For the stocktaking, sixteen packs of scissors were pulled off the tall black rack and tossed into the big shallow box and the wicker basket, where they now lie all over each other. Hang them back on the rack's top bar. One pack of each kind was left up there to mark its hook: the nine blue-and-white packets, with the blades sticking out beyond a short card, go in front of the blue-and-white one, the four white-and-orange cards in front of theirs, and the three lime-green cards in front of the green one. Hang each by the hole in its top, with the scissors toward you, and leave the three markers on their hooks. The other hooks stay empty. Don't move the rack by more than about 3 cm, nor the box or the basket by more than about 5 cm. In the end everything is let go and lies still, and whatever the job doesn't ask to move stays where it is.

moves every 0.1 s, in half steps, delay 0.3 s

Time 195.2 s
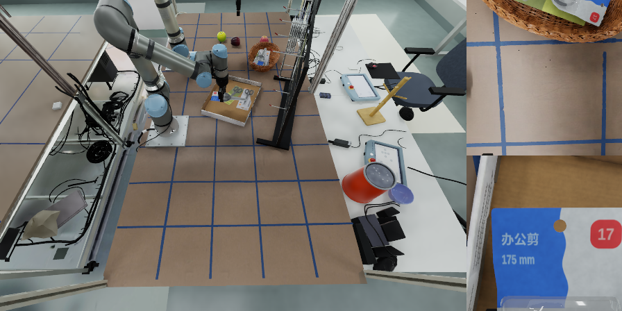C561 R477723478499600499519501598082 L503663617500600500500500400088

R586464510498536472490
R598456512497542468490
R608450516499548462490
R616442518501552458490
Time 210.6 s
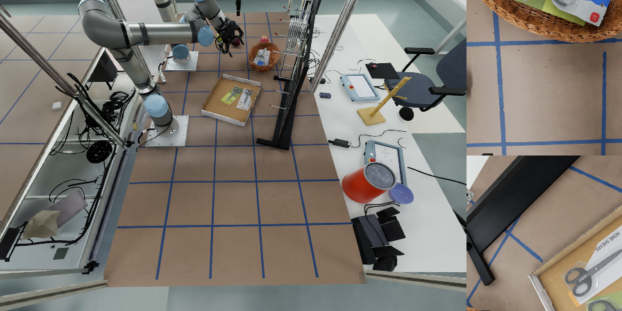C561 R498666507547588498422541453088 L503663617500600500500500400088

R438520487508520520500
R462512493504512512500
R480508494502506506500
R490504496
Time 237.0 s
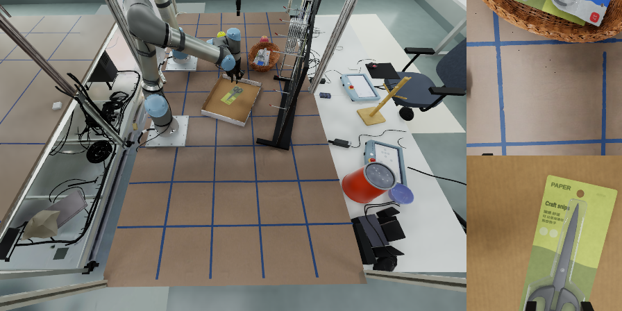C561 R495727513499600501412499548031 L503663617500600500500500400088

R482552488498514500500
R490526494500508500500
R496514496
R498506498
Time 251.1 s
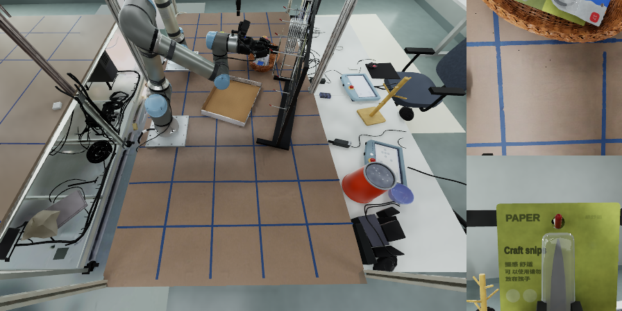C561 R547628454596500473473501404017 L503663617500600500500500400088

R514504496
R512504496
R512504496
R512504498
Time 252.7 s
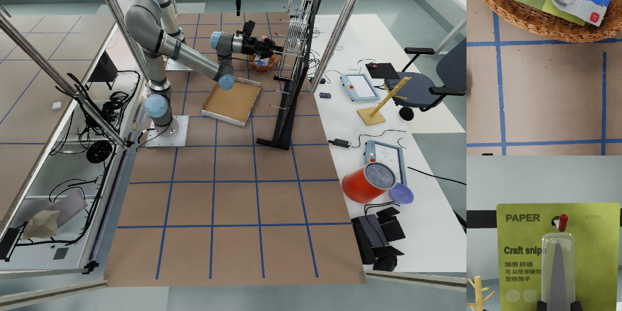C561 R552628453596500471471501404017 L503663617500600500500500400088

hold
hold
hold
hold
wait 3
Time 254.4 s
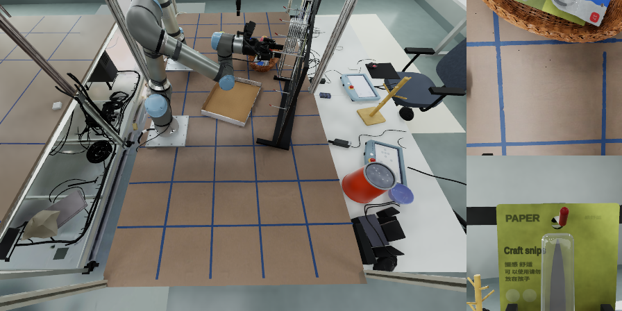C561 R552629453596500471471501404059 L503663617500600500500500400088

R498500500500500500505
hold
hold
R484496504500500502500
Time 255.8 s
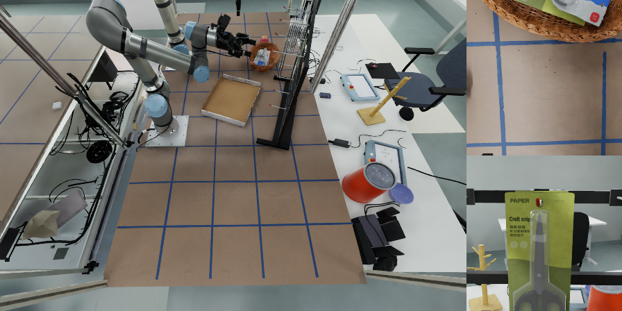C561 R517629458595514472472499404088 L503663617500600500500500400088

R492504500
hold
hold
hold
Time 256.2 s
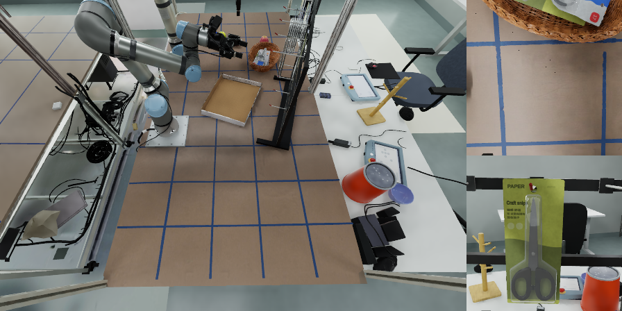C561 R511631458595516472472498404088 L503663617500600500500500400088

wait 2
R504500498
R510504494498500504500
R518510486494502510500
R528518476490502516500
R537526463488504524500
R545536449485504532500
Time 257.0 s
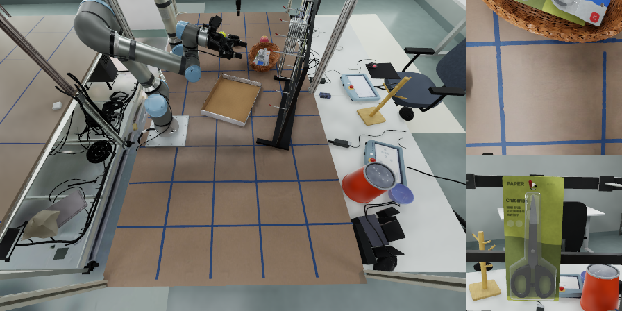C561 R512631457594517471471497404088 L503663617500600500500500400088

R551544437483504540500
R553552423483504546500
R552560411483504554500
R546566399483504558500
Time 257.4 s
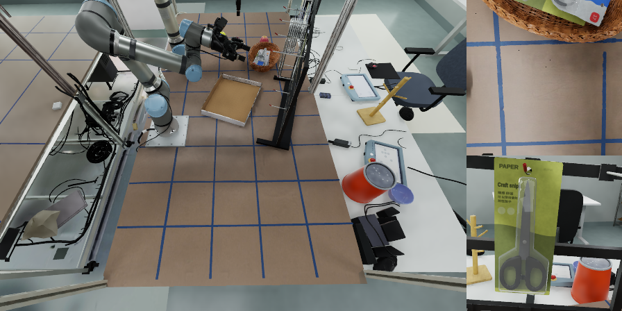C561 R516635453592525469471489405088 L503663617500600500500500400088

R538570389485504564500
R526574380487502568500
R512576374491502570500
R496576370497502572500
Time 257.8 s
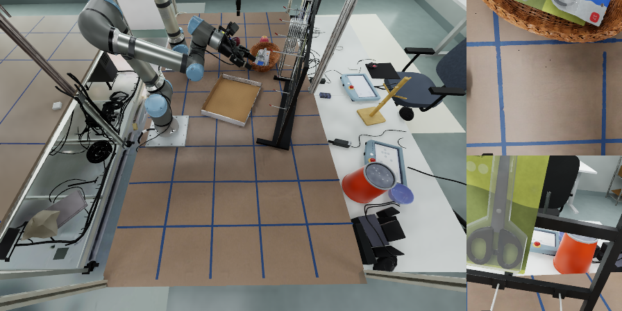C561 R523642442583543465473475407088 L503663617500600500500500400088

R480574370501500574500
R462572373507500574500
R446566379513500572500
R430560387517500570500
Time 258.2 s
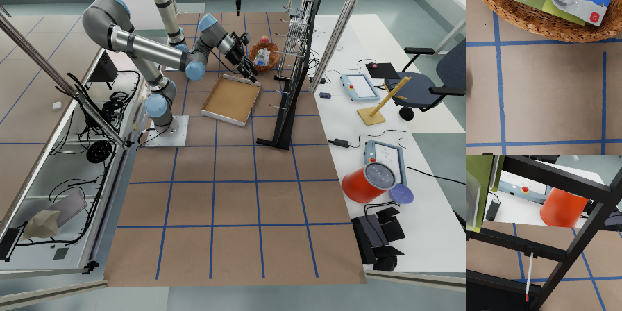C561 R524652427567564462481465408088 L503663617500600500500500400088

R416552397523500566500
R404542408527498564500
R399534422531498559500
R395524434533500553500
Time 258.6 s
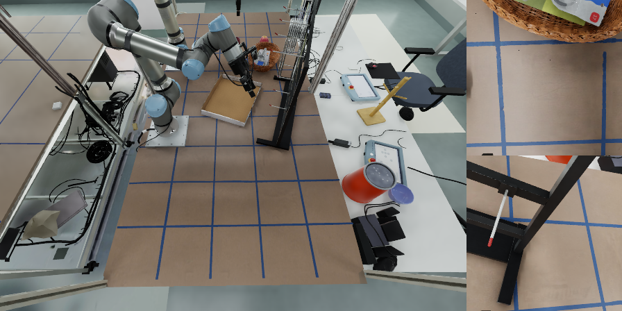C561 R518660412545583466492466406088 L503663617500600500500500400088

R393514448535500547500
R395506460535502543500
R401500470535502537500
R410496480533502531500
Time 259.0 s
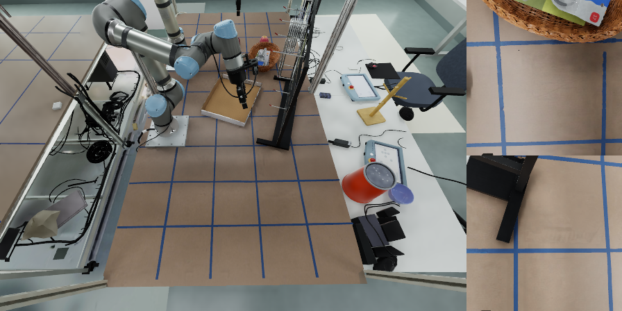C561 R506664403523595477499477403088 L503663617500600500500500400088

R420492487530502525500
R432490493526502522500
R446490497520502516500
R462492499516502512500
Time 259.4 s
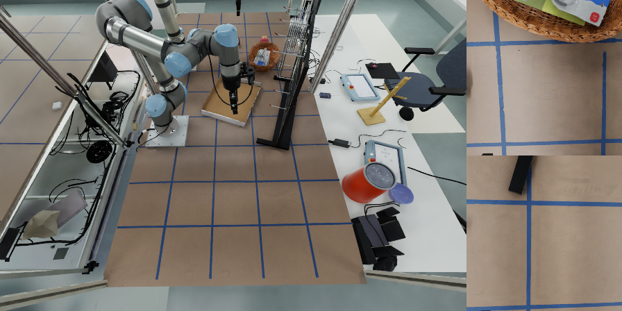C561 R494664399508599491501491400088 L503663617500600500500500400088

R476494498510500508500
R486496498506500504500
R492498500
R496498500
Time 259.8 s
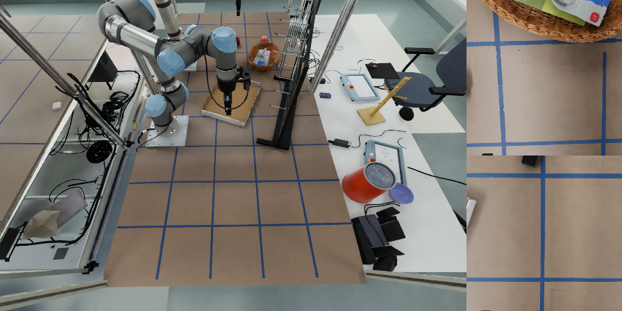C561 R488663399501600499500499400088 L503663617500600500500500400088

hold
hold
hold
hold
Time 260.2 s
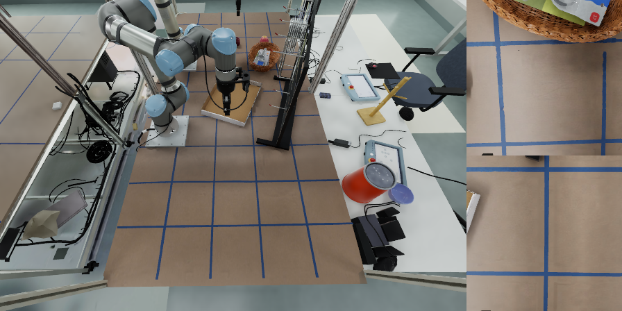C561 R487663399500600501500501400088 L503663617500600500500500400088

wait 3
L512498500500504500500
L546494497500518500500
L594492490500538500500
L646494481500560500500
L688502471500576500500
L713516458500588500500
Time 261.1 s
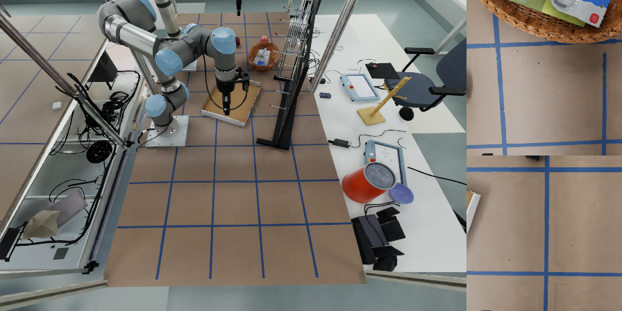C561 R487663399500600500500500400088 L506663617500600499496499400088

L717528450502590500500
L699538446502584500500
L655536453502566500500
L605528466500544500500
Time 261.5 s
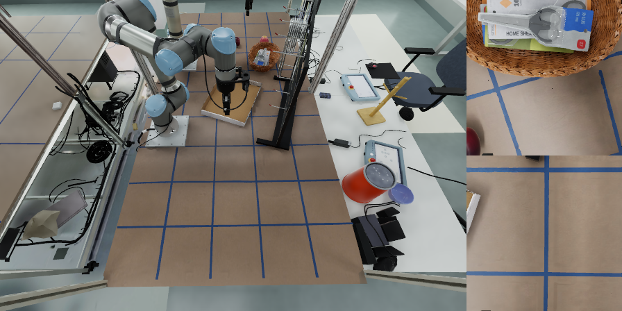C561 R487663399500600500500500400088 L528663614500600499465499406088

L562518479500526500500
L532510487500514500500
L516506494500506500500
L508502496
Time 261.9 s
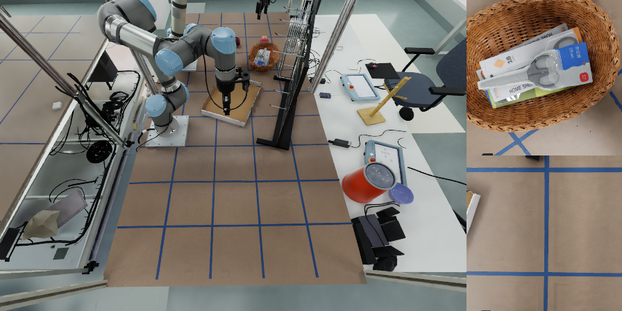C561 R487663399500600500500500400088 L546667609500600500442500418088

L504502498
hold
hold
hold
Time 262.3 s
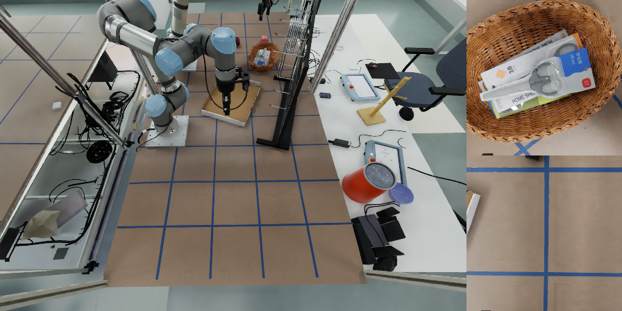C561 R487663399500600500500500400088 L548668608500600500440500420088

hold
L500504500500502500500
L504516500500510500500
L510536500502522500500
L516564498502534502500
L520590498504548502500
L524614496504560502500
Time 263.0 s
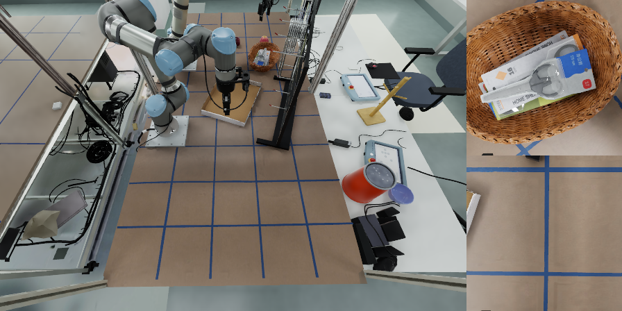C561 R487663399500600500500500400088 L548669608500600500438500421088

L524636494506572502500
L522652494506582502500
L518666492508590502500
L512674490508594504500
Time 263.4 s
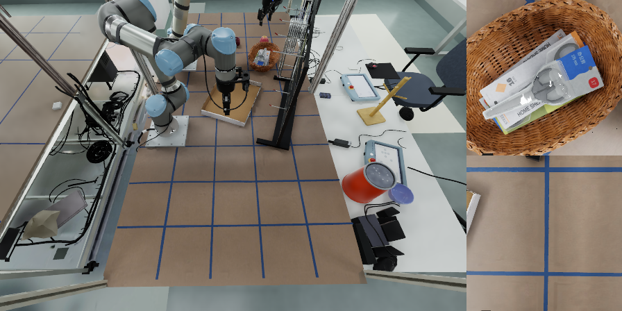C561 R487663399500600500500500400088 L551680608500600501423501436088

L504678488508596504500
L498678486508598506500
L490672486508596506500
L482664486508592506500
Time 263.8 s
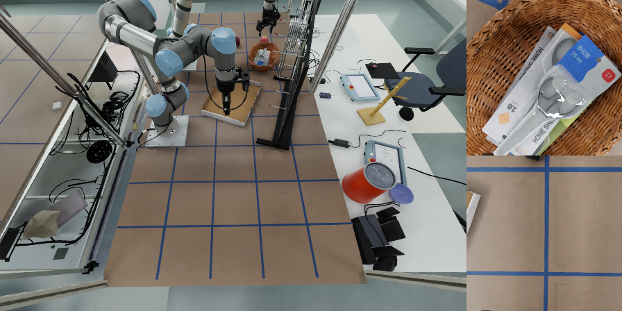C561 R487663399500600500500500400088 L553699607500600505405502468088

L478652486508586506500
L474636488508578506500
L474616490506568506500
L476594492506556506500
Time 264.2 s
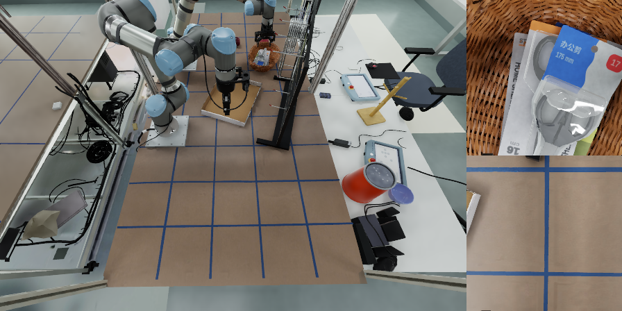C561 R487663399500600500500500400088 L552720605501600508400500508088

L480568494504540504500
L486544496502526504500
L490526498502514502500
L494514500500508502500
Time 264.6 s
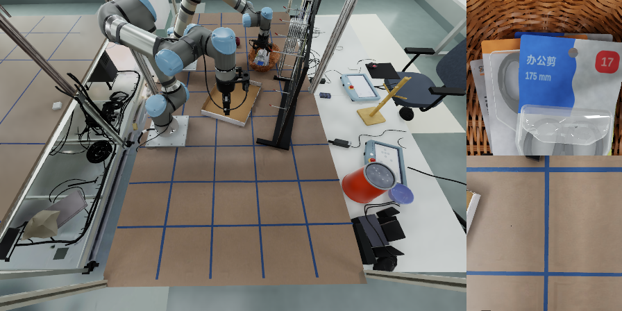C561 R487663399500600500500500400088 L550733604501599510406497534088

L496508500
L498504500
hold
hold
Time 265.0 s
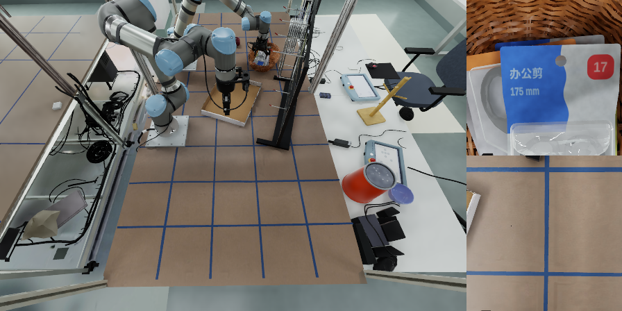C561 R487663399500600500500500400088 L549736604501599511408496540088

hold
hold
L498504500498498500500
L498508502496498500500
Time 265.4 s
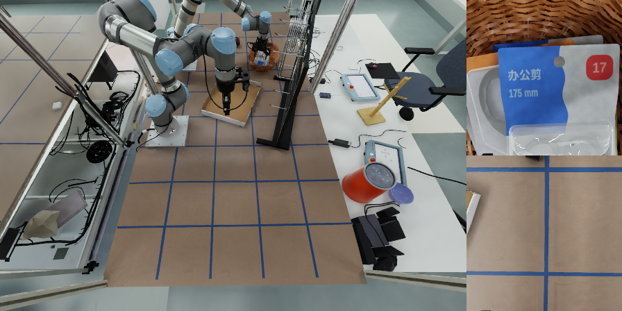C561 R487663399500600500500500400088 L548736603500599510409496540088

L498510502494498502500
L500512502492498502500
L500512502492498502500
L500512502492498502500
L500508502
L502506502
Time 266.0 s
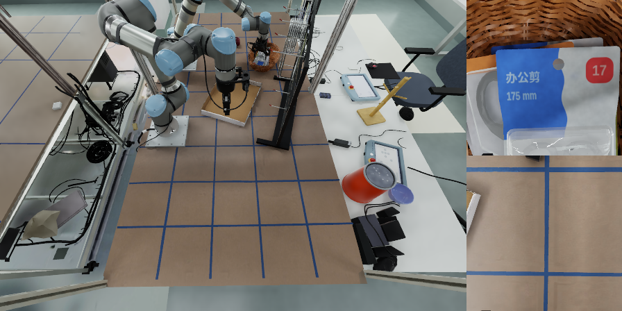C561 R487663399500600500500500400088 L548738603499600508408496540088

L502506502
L500506502
L502508502
L502508502
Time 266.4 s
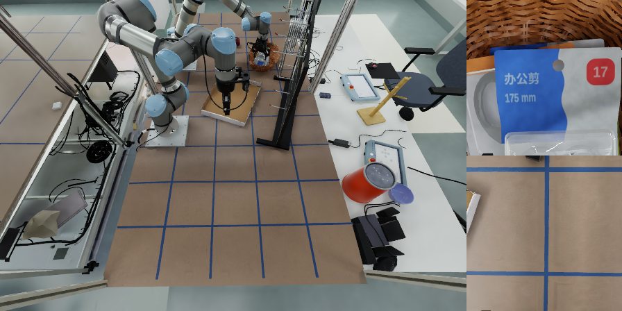C561 R487663399500600500500500400088 L548739604499600505408497539088

L502508502
L500508500
L500508500
L500508500
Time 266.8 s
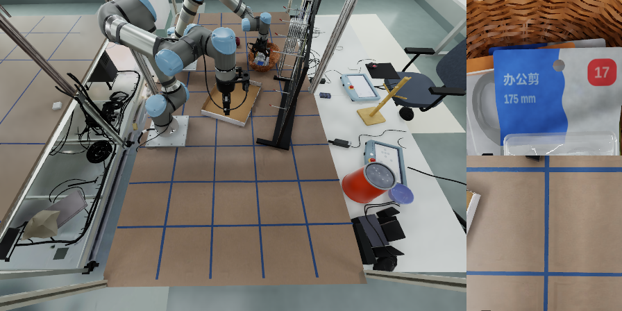C561 R487663399500600500500500400088 L548740604499600505408497539088

L502508502
L502506502
L502504502
hold
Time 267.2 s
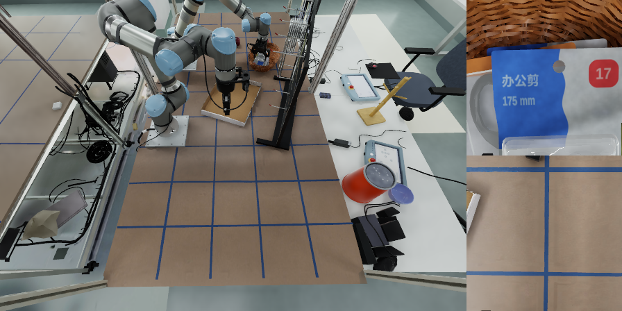C561 R487663399500600500500500400088 L548741604499600505408497539088

hold
hold
hold
L500500500500500500460
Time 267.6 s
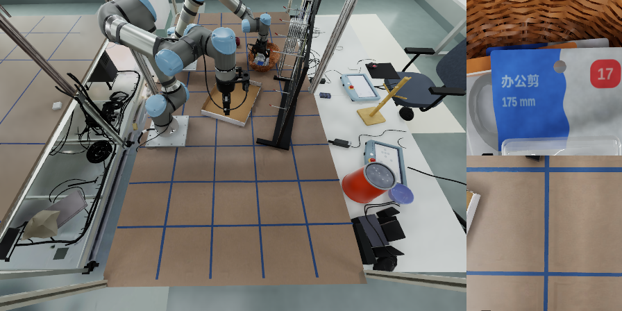C561 R487663399500600500500500400088 L548741604499600505408497539088

L500498500500500500460
L500498500500500500460
hold
L500490500500500500460
L500480500500500500460
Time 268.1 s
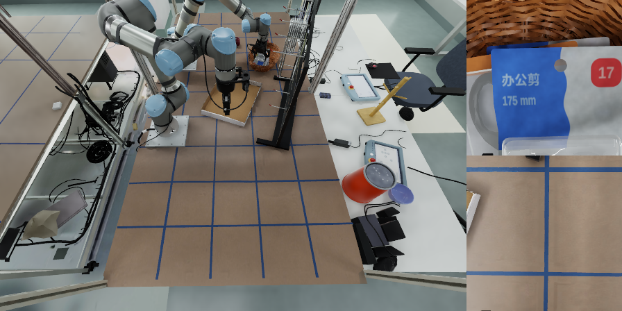C561 R487663399500600500500500400088 L548741604499600505408497539082

L500460500500500500460
L502440500
L502426500
L502418500
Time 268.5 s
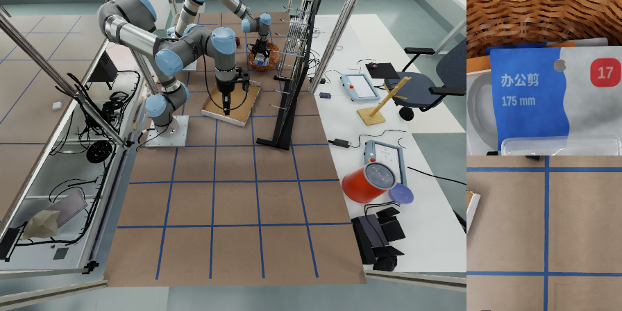C561 R487663399500600500500500400088 L548740604499600505408497539082

L502414500
L502412500
L502430500
L502450500
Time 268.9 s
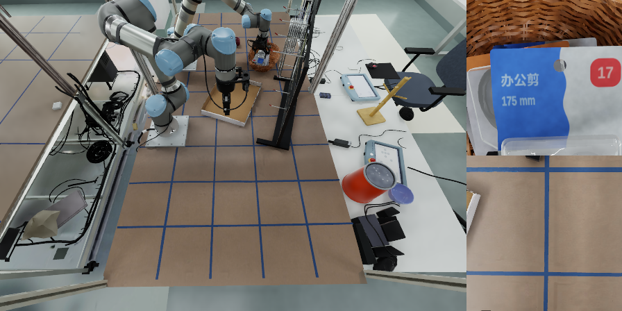C561 R487663399500600500500500400088 L548732604499600505408497539082

L502470500
L502484500
L502490500
L502494500
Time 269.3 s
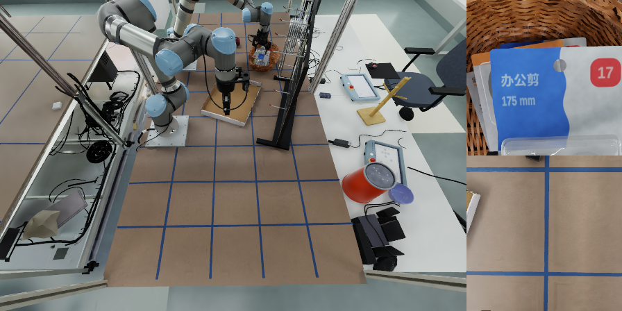C561 R487663399500600500500500400088 L548725604499600505408497539082

hold
hold
hold
hold
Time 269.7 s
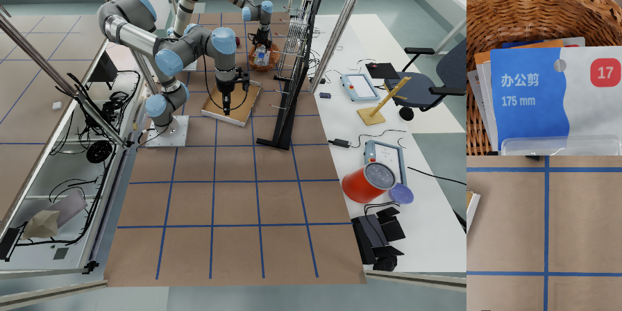C561 R487663399500600500500500400088 L548723604499600505408497539082

hold
L500502498
L506500492500496496490
L514496484500490490490
L524490472502484484490
L533482459500478476490
L543472447499470468490
L551462435497464460490
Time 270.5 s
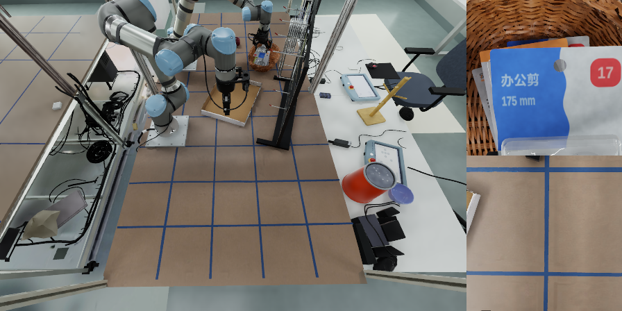C561 R487663399500600500500500400088 L549723603501600505407499537082

L557452423493458454490
L560442411489454448490
L562430399483450442490
L560418389477446438490
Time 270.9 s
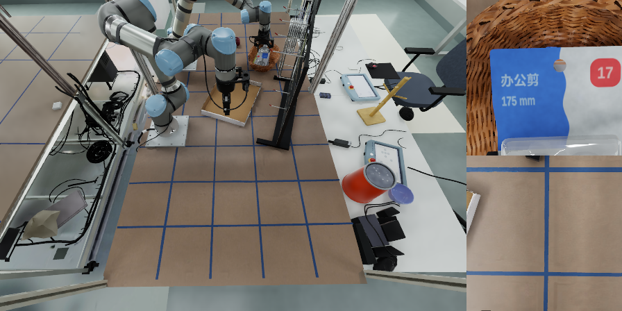C561 R487663399500600500500500400088 L555720597514599506404513525082

L554404379469444435490
L546392369461444433490
L536380363453444431490
L523368358445446431490
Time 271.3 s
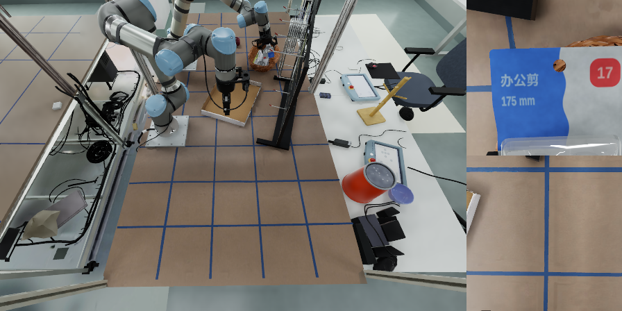C561 R487663399500600500500500400088 L563711584537593505407537503082

L509358354435448431490
L493350354427452433490
L477344354421456435490
L462340359415462437490
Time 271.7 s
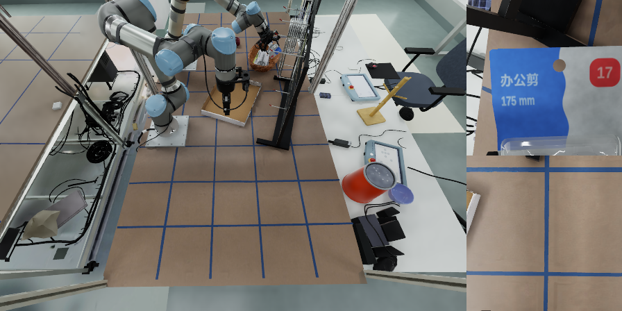C561 R487663399500600500500500400088 L568697568562579499424559473082

L448338363411466442490
L434340371407472444490
L422344379407478450490
L412350390407486454490
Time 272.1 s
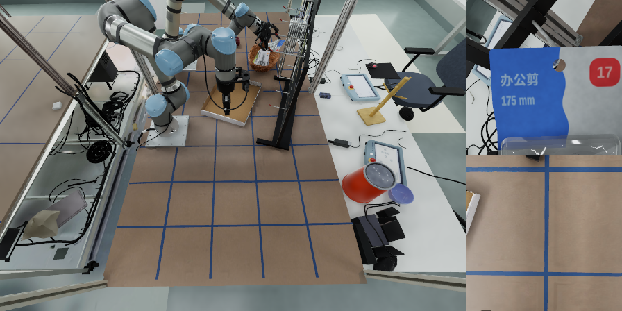C561 R487663399500600500500500400088 L566678551582557490449562440082

L404358402409492458490
L400366414413496464490
L401378426419500467490
L405392436425502471490
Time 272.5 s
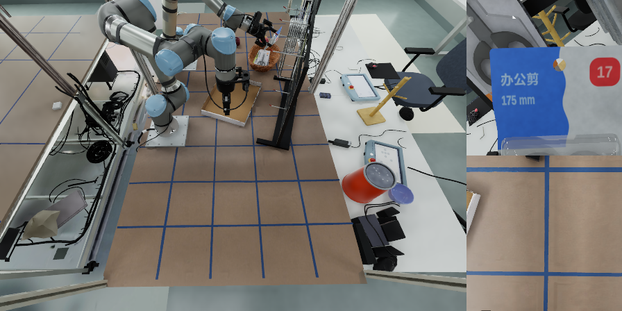C561 R487663399500600500500500400088 L557659536593532481467543416082

L411406448436504477490
L423422459444506481490
L435438469456506485490
L454456479468504491490
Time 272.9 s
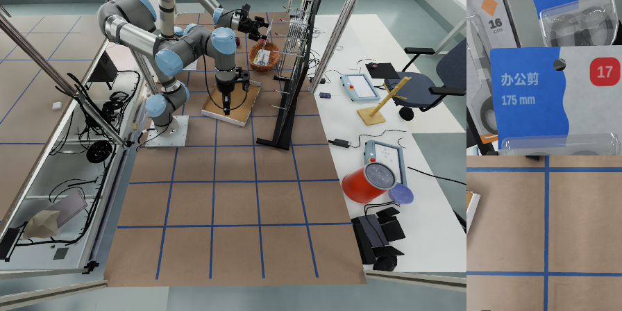C561 R487663399500600500500500400088 L546644527596512474472517406082

L470474487480504494490
L482486490488502496490
L490494496494500498490
L494498496
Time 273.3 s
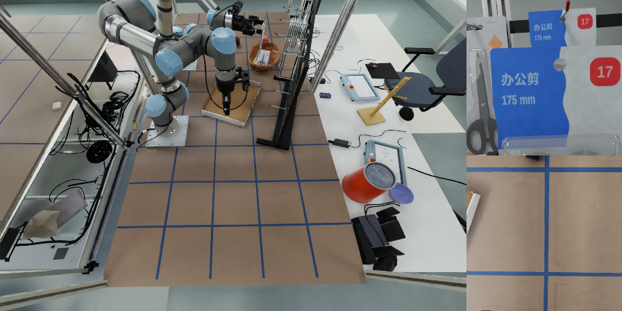C561 R487663399500600500500500400088 L539637524596501470470502404082

L496500498
hold
hold
hold
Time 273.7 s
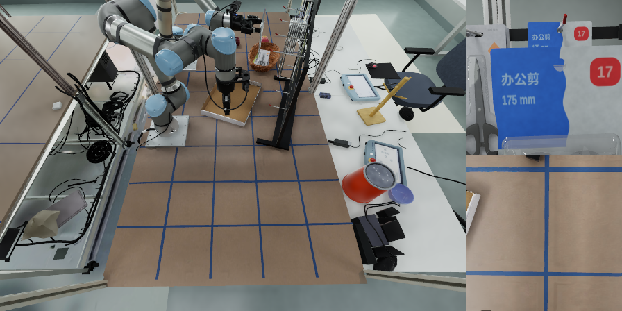C561 R487663399500600500500500400088 L537636523595499470470500404082

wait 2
L514494496
L544478481500496500490
L579456465500490500490
L607434450500486500490
L615426444500484498490
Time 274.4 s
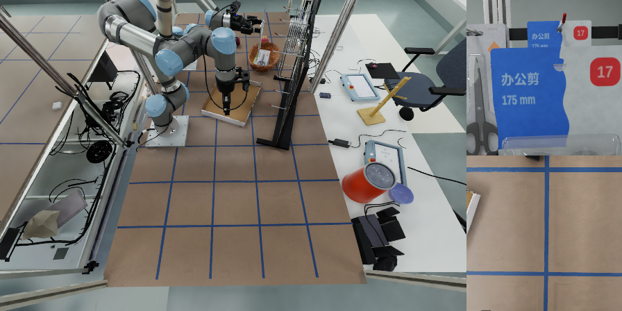C561 R487663399500600500500500400088 L538636523596500471471500404082

L599434448500484498490
L569452463500488498490
L542468477500492500490
L522482488
